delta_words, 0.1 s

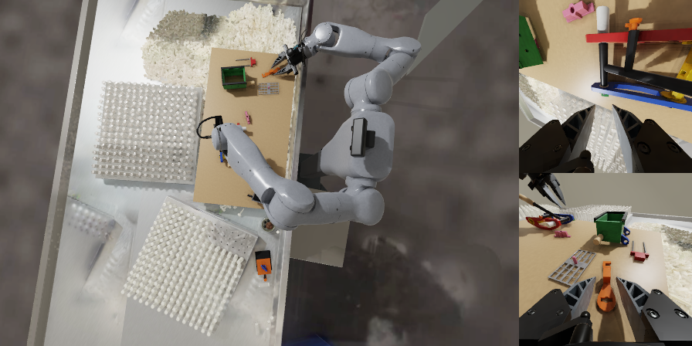R 70 1071 550, -82 49 -31, -35 0 94, 32. L -187 1005 241, -32 90 31, 8 35 -93, 26. Camera 1167, 0 100 7, 100 0 0

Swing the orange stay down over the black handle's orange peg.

R left 6 down 3 near 2 tipaway 0 open 1 L right 0 close 1
